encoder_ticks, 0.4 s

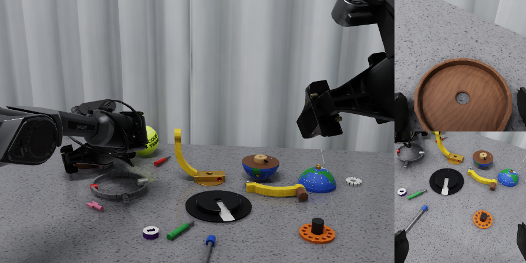R joints 31 45 -60 -1 54 1, 215 -183 236, 71 37 -60, 49 -87 5, 100. L joints -21 139 -112 69 57 -99, 595 264 15, 64 59 -50, 68 -73 1, 100. Camera -311 -83 391, 94 12 -32, 13 -99 0
2398,2558,1366,2037,2658,2063,100,1805,3624,772,2833,2699,921,100

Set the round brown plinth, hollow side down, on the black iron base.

2398,2558,1366,2037,2658,2063,100,1813,3632,767,2837,2689,922,100
